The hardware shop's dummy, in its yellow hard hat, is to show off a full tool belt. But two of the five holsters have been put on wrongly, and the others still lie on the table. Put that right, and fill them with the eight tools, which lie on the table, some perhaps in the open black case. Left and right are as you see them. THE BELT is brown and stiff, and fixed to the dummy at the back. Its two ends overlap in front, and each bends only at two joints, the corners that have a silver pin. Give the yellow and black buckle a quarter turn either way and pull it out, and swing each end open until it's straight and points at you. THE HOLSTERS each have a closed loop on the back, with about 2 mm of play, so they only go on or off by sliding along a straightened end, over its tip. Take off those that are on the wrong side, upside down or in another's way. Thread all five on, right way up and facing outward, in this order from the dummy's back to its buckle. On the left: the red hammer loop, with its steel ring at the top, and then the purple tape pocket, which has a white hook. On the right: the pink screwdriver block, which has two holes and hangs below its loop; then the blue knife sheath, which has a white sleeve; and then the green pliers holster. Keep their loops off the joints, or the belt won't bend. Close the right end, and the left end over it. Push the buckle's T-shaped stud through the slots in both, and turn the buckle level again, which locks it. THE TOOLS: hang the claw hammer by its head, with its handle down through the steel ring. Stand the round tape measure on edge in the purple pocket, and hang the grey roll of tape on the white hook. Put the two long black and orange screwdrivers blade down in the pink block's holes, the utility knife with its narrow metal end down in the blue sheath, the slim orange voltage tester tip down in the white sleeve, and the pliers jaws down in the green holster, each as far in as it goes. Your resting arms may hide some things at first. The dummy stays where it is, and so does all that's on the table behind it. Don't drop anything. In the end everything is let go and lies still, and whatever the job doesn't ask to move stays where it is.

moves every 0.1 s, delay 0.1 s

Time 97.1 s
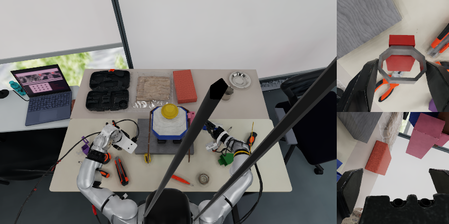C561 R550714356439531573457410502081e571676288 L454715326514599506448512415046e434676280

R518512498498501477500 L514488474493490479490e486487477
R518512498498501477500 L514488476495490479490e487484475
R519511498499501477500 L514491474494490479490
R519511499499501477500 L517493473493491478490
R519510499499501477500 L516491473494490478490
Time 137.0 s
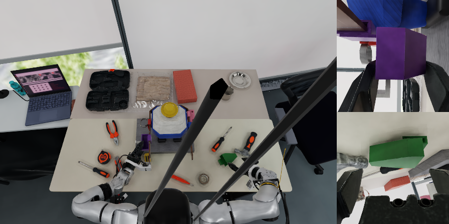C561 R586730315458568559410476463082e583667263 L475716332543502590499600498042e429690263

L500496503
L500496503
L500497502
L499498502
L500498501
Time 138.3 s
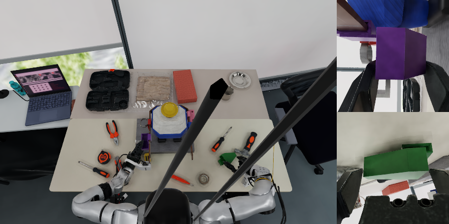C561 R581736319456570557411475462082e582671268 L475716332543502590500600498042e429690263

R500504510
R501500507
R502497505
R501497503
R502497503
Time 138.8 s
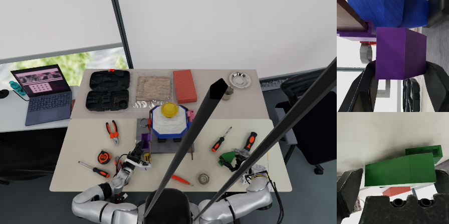C561 R580739322457570557411476462082e582673271 L475716332543502590500600498042e429690263

R501497503501501500460
R501498502501501500460
R501498502501500500460
R501499501500500501460
R501499500500500500460
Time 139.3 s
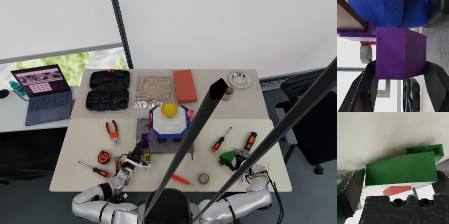C561 R581738322457569558410476462076e582673271 L475716332543502590500600498042e429690263

R499488499
R499477499
R499483497
R498498495497499500490
R498504496
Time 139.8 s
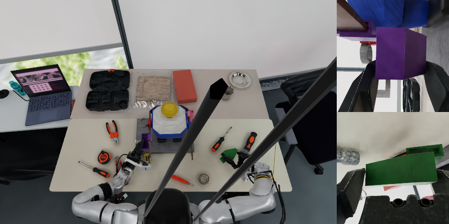C561 R581731323457568560410476463076e582669268 L475716332543502590500600498042e429690263

R500502498
R500501498
hold
hold
hold
hold
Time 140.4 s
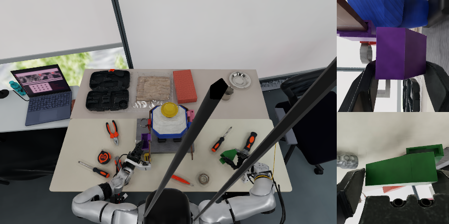C561 R581732322457569559410476463076e582669268 L475716332543502590500600498042e429690263

R500506499
R499513499
R498516500
R498515502
R500509502
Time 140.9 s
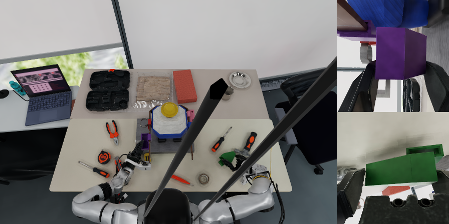C561 R580737321457570557411475462076e582671270 L475716332543502590500600498042e429690263

R500503503
R501499503501501500514
R500500502501501500507
R500500501501500500506
hold
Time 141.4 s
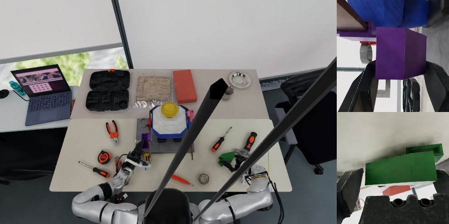C561 R580738321457569558410476462081e582673270 L475716332543502590500600498042e429690263

hold
hold
R498499502500494500500
R497498503500488500500
R498497504500484500500
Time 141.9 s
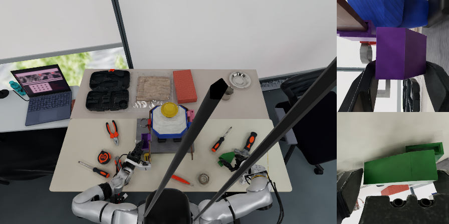C561 R579738322454569557412476459081e582673271 L475716332543502590500600498042e429690263

R499495504501483499500
R501495504501489499500
R502496502501495499500
R502498500501499500460
R501499500501499500460
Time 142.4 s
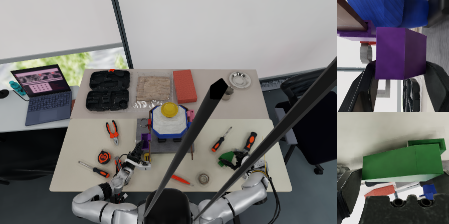C561 R578737323445568548421476444079e580677275 L475716332543502590500600498042e429690263

R501499501501500500460
R501499501500500499460
R500499501500500500460
R500487500
R500476499
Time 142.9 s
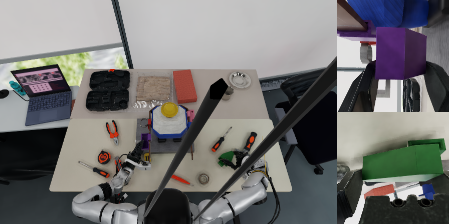C561 R578736324445568549421476444077e580677275 L475716332543502590500600498042e429690263

R498482498
R499497494
R500504495
R500502498
R501501498
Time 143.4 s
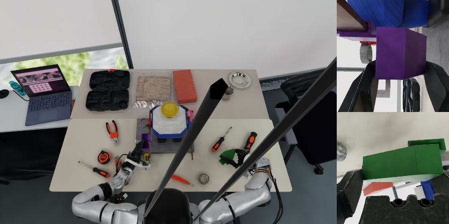C561 R578731324445567549421476444077e581672273 L475716332543502590500600498042e429690263

R501501498
hold
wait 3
R497496498498504507490 L500500500500500500520
R493491496495508513490 L500500500500500500520
R490488496494510519490 L495501490500500500517
